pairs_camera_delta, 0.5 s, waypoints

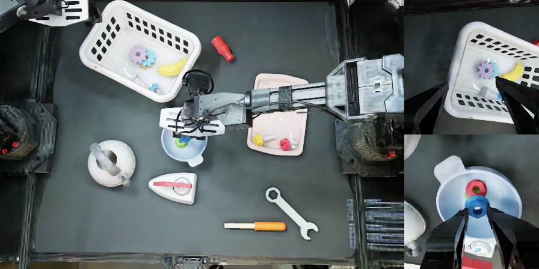R -41 0 951, -20 21 96, 98 12 17, 23. L -274 -274 886, 32 -20 93, 95 8 -31, 61. Camera 998, -1 -21 -98

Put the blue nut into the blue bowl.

R: position x=-5 y=+4 z=+22 rotation rx=+0.3 ry=-0.8 rz=-0.2 grip=+12 | L: position x=+0 y=+0 z=+1 rotation rx=+0.0 ry=-0.1 rz=+0.1
